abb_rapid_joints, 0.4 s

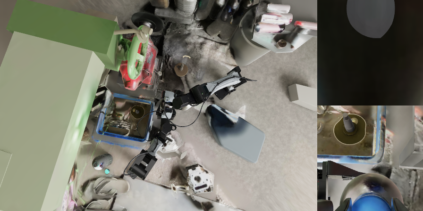R joints 73 103 111 -62 19 25, 184 13 279, 47 43 -77, 66 -75 -1, 28. L joints -75 93 30 50 -30 -5, 184 20 142, 69 -70 -20, -71 -70 -3, 75. Camera 70 182 1502, 10 -9 -99, -66 -75 0
T_ROB_R: MoveAbsJ [72.9,103.1,110.8,-62.2,18.7,25.5], vmax, fine, tool0;
T_ROB_R: g_MoveTo 28.5;
T_ROB_L: MoveAbsJ [-75.4,93.4,30.4,49.8,-29.7,-5.0], vmax, fine, tool0;
T_ROB_L: g_MoveTo 75.1;

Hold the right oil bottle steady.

T_ROB_R: MoveAbsJ [77.2,117.0,130.1,-81.1,32.9,51.1], vmax, fine, tool0;
T_ROB_R: g_MoveTo 17.9;
T_ROB_L: MoveAbsJ [-75.2,93.3,30.2,49.6,-29.9,-6.2], vmax, fine, tool0;
T_ROB_L: g_MoveTo 34.6;
